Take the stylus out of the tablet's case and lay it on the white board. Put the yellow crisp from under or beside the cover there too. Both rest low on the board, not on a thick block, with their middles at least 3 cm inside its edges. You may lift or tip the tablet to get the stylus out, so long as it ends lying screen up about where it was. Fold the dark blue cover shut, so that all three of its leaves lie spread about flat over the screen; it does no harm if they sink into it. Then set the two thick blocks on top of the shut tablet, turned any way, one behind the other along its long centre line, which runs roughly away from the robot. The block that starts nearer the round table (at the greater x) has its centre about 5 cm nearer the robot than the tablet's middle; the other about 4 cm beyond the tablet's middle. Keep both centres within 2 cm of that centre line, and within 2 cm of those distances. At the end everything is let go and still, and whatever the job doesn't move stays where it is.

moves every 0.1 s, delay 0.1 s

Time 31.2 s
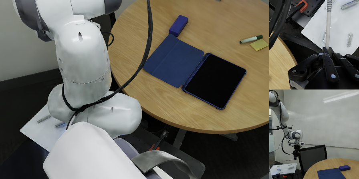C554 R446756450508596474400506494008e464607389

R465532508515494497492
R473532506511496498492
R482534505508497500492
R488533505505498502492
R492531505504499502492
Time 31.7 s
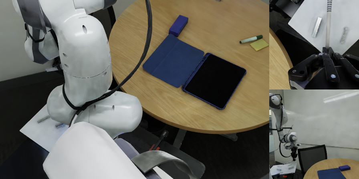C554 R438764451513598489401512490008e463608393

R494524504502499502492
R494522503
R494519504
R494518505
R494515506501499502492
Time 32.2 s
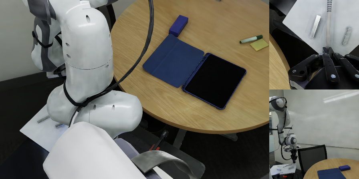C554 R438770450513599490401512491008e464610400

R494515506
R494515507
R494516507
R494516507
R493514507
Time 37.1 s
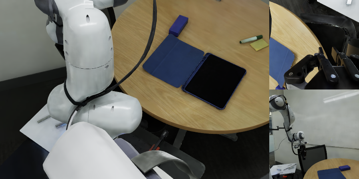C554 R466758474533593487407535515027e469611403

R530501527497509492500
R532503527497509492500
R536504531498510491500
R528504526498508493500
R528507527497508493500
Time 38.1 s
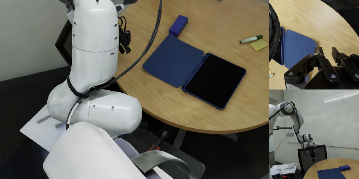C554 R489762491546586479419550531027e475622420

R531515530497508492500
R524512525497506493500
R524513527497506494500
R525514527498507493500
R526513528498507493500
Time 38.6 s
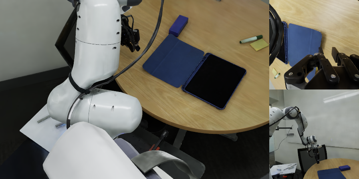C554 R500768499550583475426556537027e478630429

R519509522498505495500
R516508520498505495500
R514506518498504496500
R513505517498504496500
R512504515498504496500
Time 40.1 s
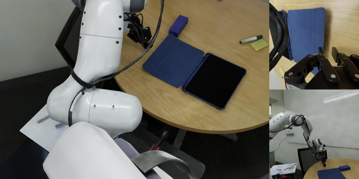C554 R513775509555577469436563543027e479644440

R498496502
R499496502
R499496502
R499496502
R499496502
R499496501
R498496502
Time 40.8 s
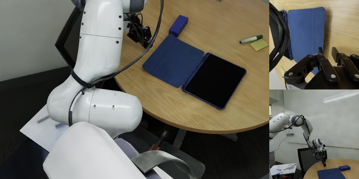C554 R513775510556577469436564543027e479645440

R498498501
R498499500
R498499500
R498499499
R498499499
R498499499
R498499499
R498499499
R497499500
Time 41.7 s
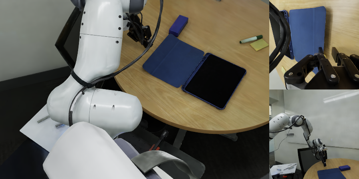C554 R513774510557576468437565543027e479645440

R497500500
R497501500
R497501499
R497501499
R497501499
R497500499
R497500499
R497500499
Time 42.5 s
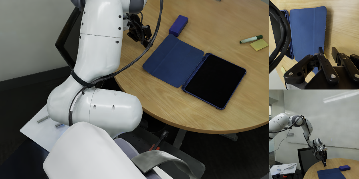C554 R513774510556576468437565542027e479645440

R497500499
R498500499
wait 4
R507508495
R514516491
R518520488
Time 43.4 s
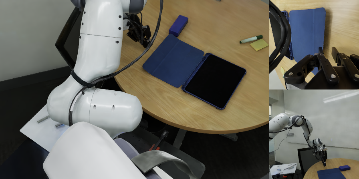C554 R513775509556576467436565542027e479646441

R521522487
R521518488
R521512488
R520507489503498499500
R520503488503498499500
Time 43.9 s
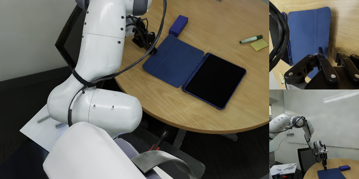C554 R519781505554576464437565543027e482647441

R519497489503497499494
R518492488503497499494
R513490491502497499490
R509490492502497499494
R506492493502497499500
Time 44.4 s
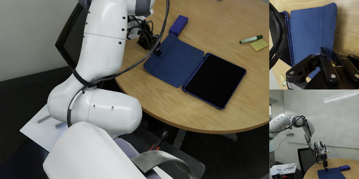C554 R523781503554576465437564543017e484647440

R505495494502497499500
R505496494502497499500
R505496494502497499500
R505496495502497499500
R505496495502497499500
R505495496502497499500
R505496496502497499500
R505496496502497499494
R505496496502497499494
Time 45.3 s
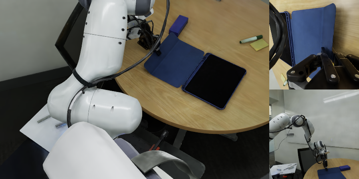C554 R523781503554576465437564543013e484646440

R505496496502497499500
R505496496502497499500
R505496495502498499500
R503496496
R502497497
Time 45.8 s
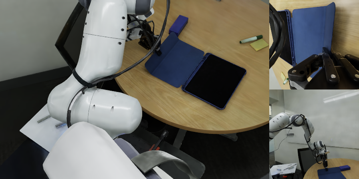C554 R525780502555577467436564542009e484645439

R500499498
hold
hold
R500501500501500499491
R500501500501500499491
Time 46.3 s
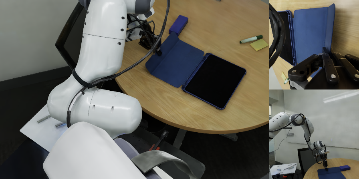C554 R525779502555577467436564542007e484643438

R502490499503500503494
R504480498505501506500
R506470496507501509500
R508463494508501512500
R509460490509501514497
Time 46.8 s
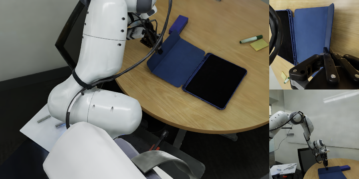C554 R526775502552580471433559545004e486639435

R509461488509500515497
R510463485509500516497
R510465484509500516497
R512467483509500516497
R513469482509500516497
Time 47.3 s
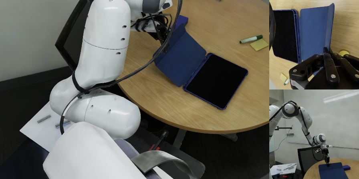C554 R532762499537591481425541551004e491626422

R515472481509500516497
R516474480509499516497
R518476479509499516497
R519478479509499516497
R519481479509500516497
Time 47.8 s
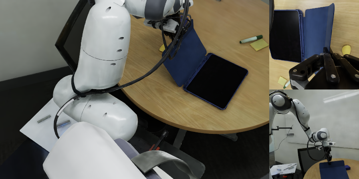C554 R541751493517598494418518555004e494618407

R519484480509500516497
R518487481509500515497
R517489482508499515497
R516492483508499514497
R516494484508499514497
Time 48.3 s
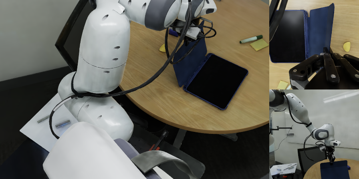C554 R551745485501600506417497556004e497615399

R515496485507499514497
R515497486507499514497
R514498488507499514497
R514499490506499514497
R513501492506499514497
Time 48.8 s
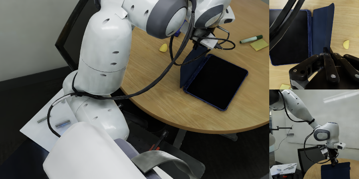C554 R559743478488598515418482555004e501614394

R513502496507499514497
R513504499507500514497
R514505501507500513497
R514506502507499513497
R512506503507499513497
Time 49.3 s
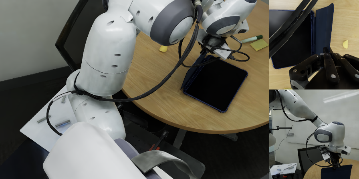C554 R565743472478595521421470553004e505615392

R508506506506499511497
R506506507506499510497
R504506509505499510497
R504506509505499510497
R502506510504499509497
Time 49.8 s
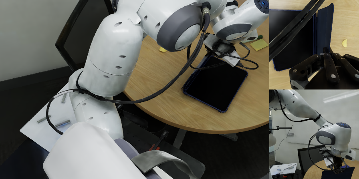C554 R569744469472593524423464552004e509617391

R503506510505499508497
R503507510505499509497
R503507509505499509497
R503507509505499509497
R501506511504499507497
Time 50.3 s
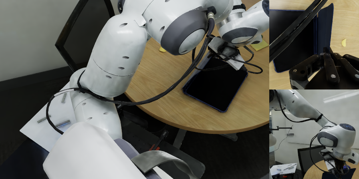C554 R571745468469591526425459551004e512619390

R499506512504499506497
R497505514503499506497
R496504514503499506497
R496504514503499506497
R496504514503499506497
R496504514503499506497
R496504514503499505497
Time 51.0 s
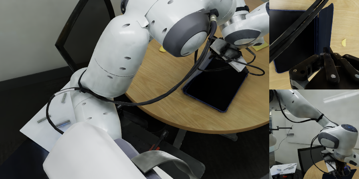C554 R572745467467590527425457551004e514620390

R498505513503499504497
R499506511503500503497
R499505509
R499505508
R499505508
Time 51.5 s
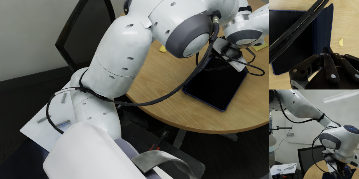C554 R571745469464589528427454550004e515621390

R499505508
R499505508
R499505508
R500505508
R500505508
R500505507
R499505507
R499505507
R499505507
R506506501504500504514
R512508495507500507507
R520511489509500509515
R528510483510501510506
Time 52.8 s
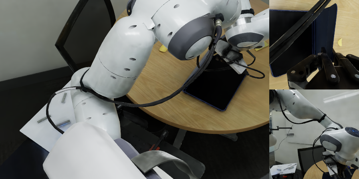C554 R572748468459585532429448548013e519624389

R533512482509501509514
R535515483509501507507
R535520485507501505513
R534524487506501504507
R532529488503501501513
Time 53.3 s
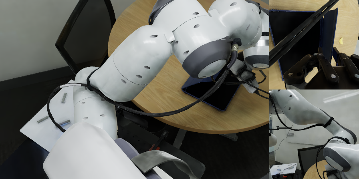C554 R582756460452578540435438543035e530632385

R530532489501501498507
R526533491498500496513
R524533492497500493507
R521532493495500491511
R519530493494499490506
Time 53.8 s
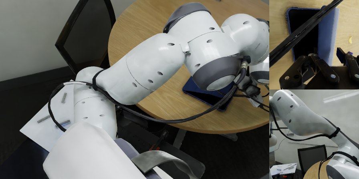C554 R589769456454578543435438544050e537641385

R517525493493499490510
R517520493493498490505
R518513492493498491505
R519508491493498491500
R521503489493499492500
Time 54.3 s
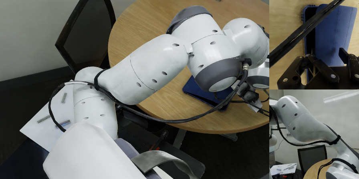C554 R592778455460583538430445547061e538644387

R523500488494499492500
R519486491491499488505
R514473494488500485505
R499462502485500482506
R483453508483500482500
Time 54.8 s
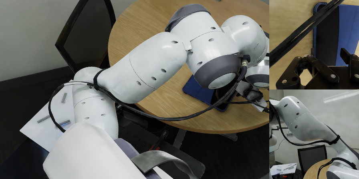C554 R597777454468588534425454548066e537643389

R472453510483500483500
R467457508484500485500
R471464502487501487500
R478471497489501489500
R488478491492502491500
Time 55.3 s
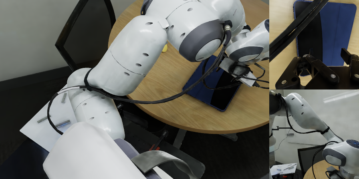C554 R587766462482597518418475552068e524630397

R496484488495502493500
R501487488496502494500
R503489488497502495500
R504489490497502496500
R503489492498502496500
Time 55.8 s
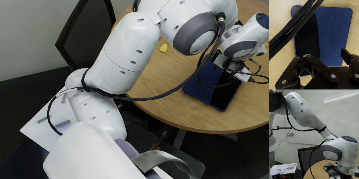C554 R585764461484598515418478553068e520627397

R503489493498501496500
R503489493498501496500
R503489493498501496500
R503488493498501496500
R503489493498501496500
R502489494498502496500
R501491495498502496500
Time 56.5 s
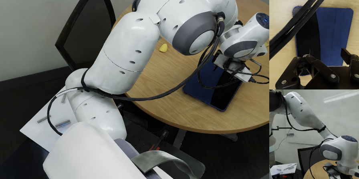C554 R586764461485598515418479553068e520627397

R501492496498501497500
R501493496498501497500
R501493496498501497500
R501493496498501497500
R501493496498501497500
R502492496498501497500
R502492495498501497500
R501493496
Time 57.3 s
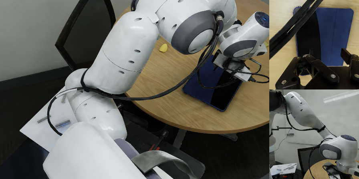C554 R586763460486598514418480553068e519626397

R500494497
R500495497
R501496497
R501496497
R501496497
R501495498
R501495498
R501495498
R501495498
R501495497
R501496498
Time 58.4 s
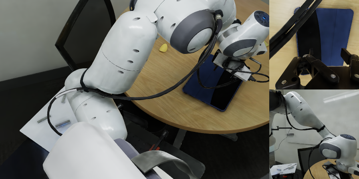C554 R586762460487598514418481554068e518626397

R500497498
R500498499
hold
hold
R491500509499509501500
R481500519497517502500
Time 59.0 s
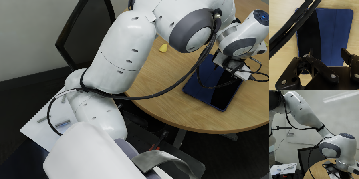C554 R586762460487598513418482555068e517625398

R472499528496523503506
R467499534496525503506
R466498535496527503506
R467498533496528503500
R468499532496529504500
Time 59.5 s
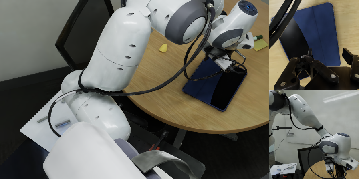C554 R574762472488599511440484578076e512624403

R468500531497529504500
R468502532497529504500
R467504533497529504500
R477503524498521504500
R477506525498520504500
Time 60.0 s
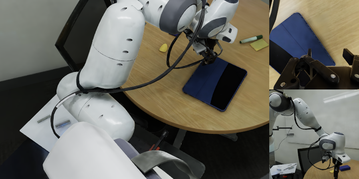C554 R562762484488599509469488594076e507624409

R476509527498522504500
R482509523498518504500
R478512528498519504500
R477515532498521504500
R482515529499518504500
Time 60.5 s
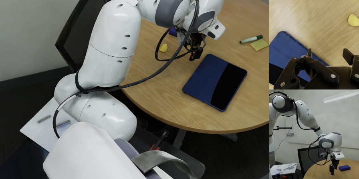C554 R553763490488599508490491599076e504625413

R480518533498519504500
R479520536498521504500
R482519534498519504500
R479521537498519504500
R479521537498520504500
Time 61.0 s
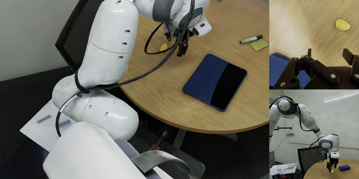C554 R543767500487599508515494599076e500628419

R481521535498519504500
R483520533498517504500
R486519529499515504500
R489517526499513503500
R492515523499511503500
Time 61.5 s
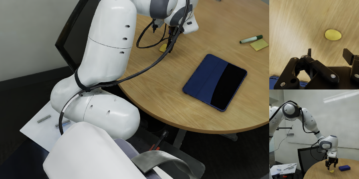C554 R535772508487599507534498594076e498632425

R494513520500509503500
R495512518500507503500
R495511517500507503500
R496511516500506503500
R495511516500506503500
